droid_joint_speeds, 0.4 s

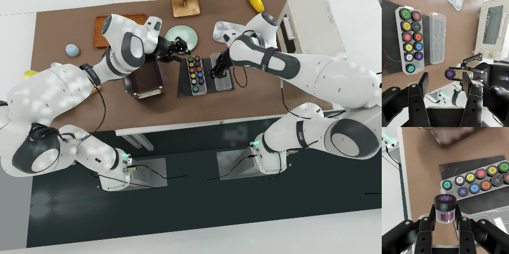R joints 27 -33 1 -156 37 130 -67, 304 -138 169, -7 51 -86, 96 -21 -20, 32. L joints -42 -22 -5 -140 -54 143 -10, 354 -12 258, 6 -70 -71, 6 -71 71, 57. Camera -209 7 1086, 28 -2 -96, -10 -99 -1

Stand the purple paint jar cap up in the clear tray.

[0.19, 0.13, -0.11, 0.16, 0.27, 0.06, -0.53, 1.00, -0.01, 0.00, 0.01, 0.00, 0.01, 0.00, 0.00, 0.34]
